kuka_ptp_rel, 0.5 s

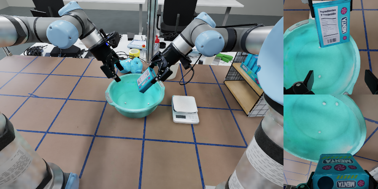R joints 96 -82 103 -110 -51 76, 488 -17 247, -9 62 -78, -95 -28 -11, 81. L joints -88 -89 -109 -72 59 90, 475 115 253, 1 -52 -86, -100 -1 0, 87. Camera -111 -18 674, 74 5 -67, 7 -100 1

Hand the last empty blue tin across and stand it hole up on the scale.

R: PTP_REL {A1 -0.49, A2 0.90, A3 -4.19, A4 0.15, A5 -24.40, A6 -47.36}
R: GRIP(40.6)
L: PTP_REL {A1 -2.90, A2 -0.40, A3 3.84, A4 -3.29, A5 17.27, A6 -2.86}
L: GRIP(88.0)
